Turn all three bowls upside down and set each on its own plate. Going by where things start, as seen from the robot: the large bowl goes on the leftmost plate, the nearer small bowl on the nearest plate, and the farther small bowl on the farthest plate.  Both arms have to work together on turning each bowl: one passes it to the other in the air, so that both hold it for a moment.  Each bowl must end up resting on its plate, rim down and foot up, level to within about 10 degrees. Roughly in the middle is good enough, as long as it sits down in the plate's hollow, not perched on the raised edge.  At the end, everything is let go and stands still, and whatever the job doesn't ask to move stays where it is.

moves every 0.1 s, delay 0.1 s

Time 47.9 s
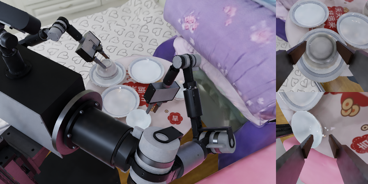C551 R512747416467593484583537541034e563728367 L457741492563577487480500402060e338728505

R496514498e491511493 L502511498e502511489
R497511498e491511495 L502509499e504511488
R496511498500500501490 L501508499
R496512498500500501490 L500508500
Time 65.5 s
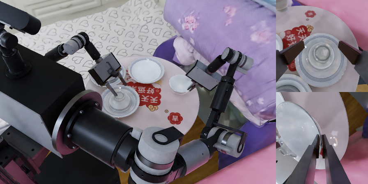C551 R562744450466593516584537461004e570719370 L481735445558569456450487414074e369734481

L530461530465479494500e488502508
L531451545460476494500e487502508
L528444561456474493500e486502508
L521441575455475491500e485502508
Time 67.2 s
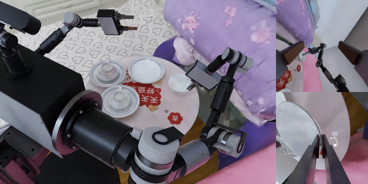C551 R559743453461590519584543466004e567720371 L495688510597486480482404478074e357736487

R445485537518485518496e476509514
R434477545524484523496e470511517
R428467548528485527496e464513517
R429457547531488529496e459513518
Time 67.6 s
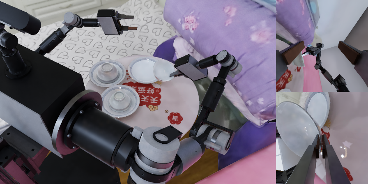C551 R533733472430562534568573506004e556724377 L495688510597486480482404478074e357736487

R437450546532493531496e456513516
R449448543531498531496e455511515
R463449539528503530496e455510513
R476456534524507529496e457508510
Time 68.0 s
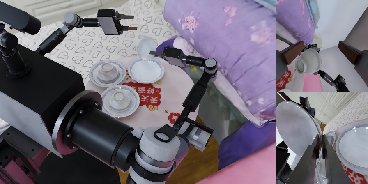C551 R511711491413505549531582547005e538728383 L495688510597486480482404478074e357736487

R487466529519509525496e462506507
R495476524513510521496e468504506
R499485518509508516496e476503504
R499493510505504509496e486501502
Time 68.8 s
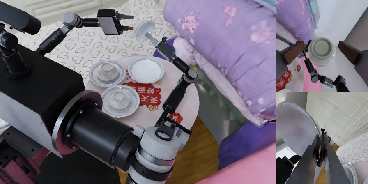C551 R508699503427464558513576564005e522731386 L495688510597486480482404478074e358736487

hold
L502500498
L504500497500501500500
L504500496
L504500497500501500500
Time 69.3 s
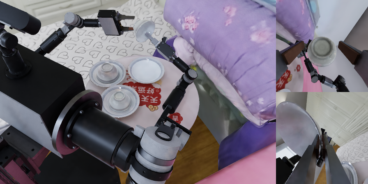C551 R508699503427464558513576563005e522731386 L497688509597486479482404478074e358735487

L504500497e498496508
L503499498e497495509
L502500498501501500500
L502500498
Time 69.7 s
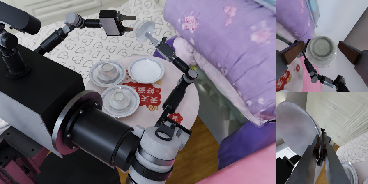C551 R508699503427464558513576563005e522731386 L498688508596486478481404479074e358734489

L502500498
L502500498500501500500
L502500499
L502500499
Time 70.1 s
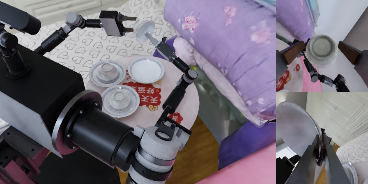C551 R508699503427464558513576563005e522731386 L499688507596486477481404479074e358734489

L502500499e498497506
L502500499e497496507
L502500498
L502500498500501500500
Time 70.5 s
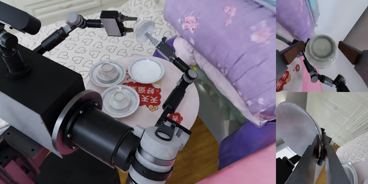C551 R508699503427464558513576563005e522731386 L499688506596486477481404479074e358733491

L502500499
L502499499
L502499498
L501500499500501500460
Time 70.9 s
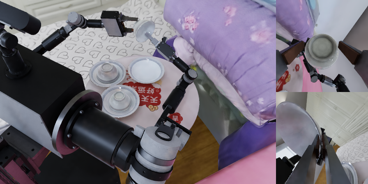C551 R508699503427464558513576563005e522731386 L500688506596486476481404479074e358732491

L500500500500501500460e498497505
L500500501500500500460
L500500500500500500460
L500500499500500500460
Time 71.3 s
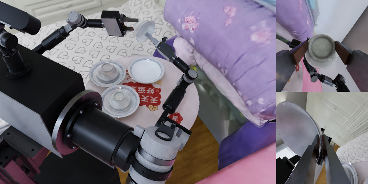C551 R509699503427464558513576563005e522731386 L500688506596486475480404479055e358732492

L500500499500500500460
L501500499500500500460
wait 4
R500501500500500500540
R500501500500500500540
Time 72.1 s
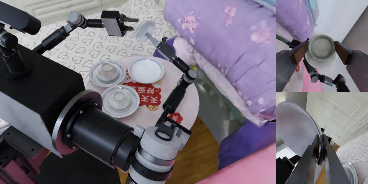C551 R508699503427464558513576563020e522731386 L500688506596486475481404479053e358732492

R500500500500500500540 L500500500500500500460
R500500500501500500531 L500500500500500500460
R500500500501500500519 L500500500500500500460
R500500501500500500505
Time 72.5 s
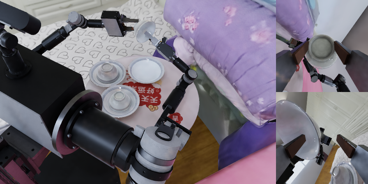C551 R508699503427464558513576564073e523731386 L500688506596486475481404479053e358732492

hold
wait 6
R525503492500501499500e513502495
R577509471500505498500e539505482
R613510453500508497500e557507471
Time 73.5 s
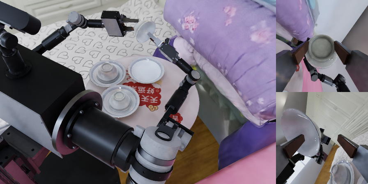C551 R523701497428465559515576563073e529731384 L500688506596486475481404479053e358732492

R592507458500507497500e547504474
R541502481500504498500e521501488
R508500496
hold
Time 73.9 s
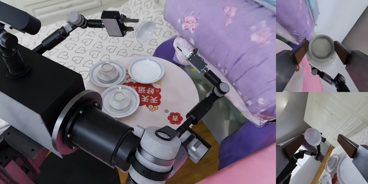C551 R546702486431467564522575562073e542732377 L500688506596486475481404479052e358732492

hold
hold
L504506494504501502490e502497502
L516522479516504508490e510489506
L528543465531508514490e521479511
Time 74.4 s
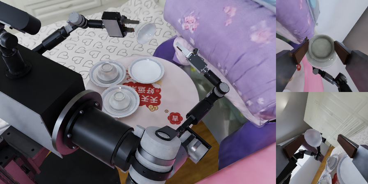C551 R546702486431467564522575562073e542732377 L503693502596494472485406469052e361729493

L531560460542512517490e528470513
L525572468550515520490e532464513
L514573486554516522490e533460512
L504565506553515522490e532460510
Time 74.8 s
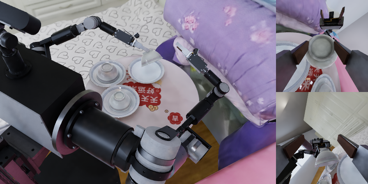C551 R546702486431467564522575562073e542732377 L513723489582546467495448415052e372716498

L496550522547513520490e527463506
L493531527537511516490e521470504
L495514520523506510490e513481502
L499503508509502504490e505492500
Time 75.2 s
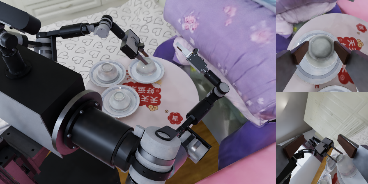C551 R546702486431467564522575562073e542732377 L511739498564576491487499401052e381705500

hold
hold
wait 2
L501506500
L502512499
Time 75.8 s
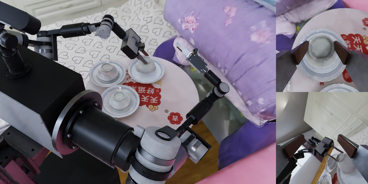C551 R546702486431467564522575562073e542732377 L511739499563577492487500401052e382704499

L502514498
L502514498e501513490
L501510499e501512490
L500508498
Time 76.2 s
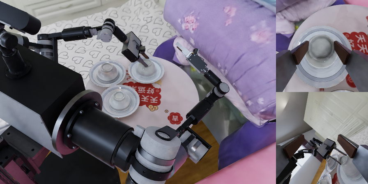C551 R546702486431467564522575562073e542732377 L512745498563577492487500401052e383707497

L500507499
L500506500
L500504500
L500502500500500500523
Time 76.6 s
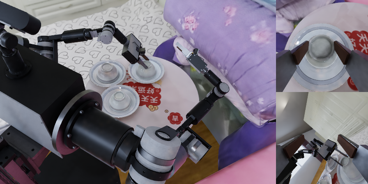C551 R546702486431467564522575562073e542732377 L512747498563577492487500401052e383708496

L500501500500500500523
L500500500500500500518
hold
hold
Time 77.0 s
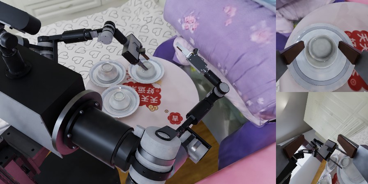C551 R546702486431467564522575562073e542732377 L512747498563577492487500401074e383708496

hold
L500494500
L500488500
L500486500
L500486500e502498500
L500486500
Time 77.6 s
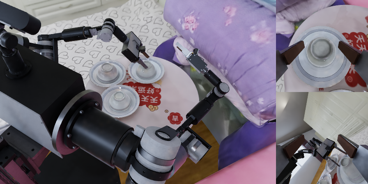C551 R546702486431467564522575562073e542732377 L512742498563577492487500401074e383706497

L500485500
L500485500
L501486500
L501492500
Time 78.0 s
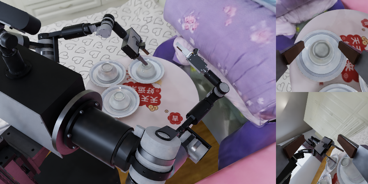C551 R546702486431467564522575562073e542732377 L512736498563577492487500401074e384705497

L500497500
hold
hold
hold
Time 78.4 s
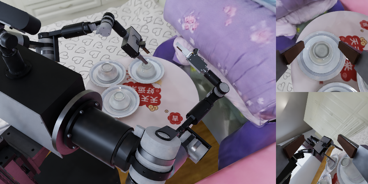C551 R546702486431467564522575562073e542732377 L512735498563577492487500401074e384704497

hold
hold
hold
hold
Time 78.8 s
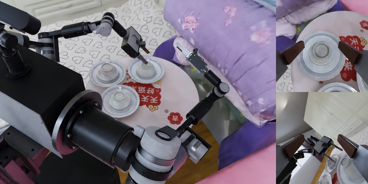C551 R546702486431467564522575562073e542732377 L512735498563577492487500401074e384704497

hold
hold
hold
hold
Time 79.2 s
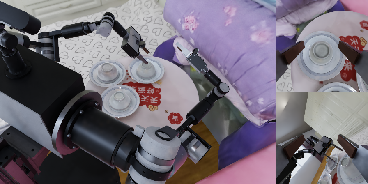C551 R546702486431467564522575562073e542732377 L512735498563577492487500401074e384704497

hold
hold
hold
hold
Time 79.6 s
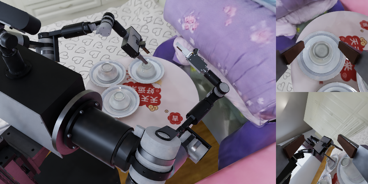C551 R546702486431467564522575562073e542732377 L512735498563577492487500401074e384704497

done
